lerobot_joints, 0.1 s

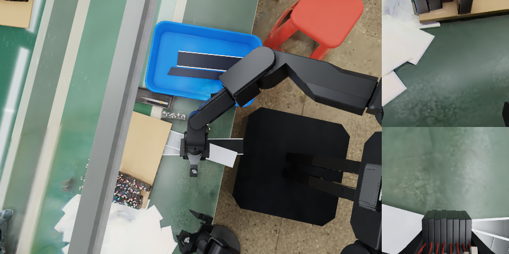R joints -62 12 81 -61 -53 49 51, 462 39 85, -6 39 -92, 99 15 0, 33. L joints 10 -46 -27 106 45 15 -47, 442 283 109, 68 -19 -71, -26 -97 0, 99. Camera 481 -10 1133, 2 -5 -100, -98 -21 0
{"right_j1.pos": -62.4, "right_j2.pos": 11.6, "right_j3.pos": 81.0, "right_j4.pos": -60.8, "right_j5.pos": -52.5, "right_j6.pos": 48.6, "right_j7.pos": 50.9, "right_grip.pos": 33, "left_j1.pos": 10.1, "left_j2.pos": -45.5, "left_j3.pos": -26.5, "left_j4.pos": 105.7, "left_j5.pos": 44.7, "left_j6.pos": 14.8, "left_j7.pos": -47.0, "left_grip.pos": 99}

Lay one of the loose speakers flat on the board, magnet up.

{"right_j1.pos": -62.0, "right_j2.pos": 5.3, "right_j3.pos": 83.3, "right_j4.pos": -48.6, "right_j5.pos": -45.0, "right_j6.pos": 52.2, "right_j7.pos": 41.6, "right_grip.pos": 29, "left_j1.pos": 10.1, "left_j2.pos": -45.5, "left_j3.pos": -26.5, "left_j4.pos": 105.7, "left_j5.pos": 44.7, "left_j6.pos": 14.8, "left_j7.pos": -47.0, "left_grip.pos": 99}
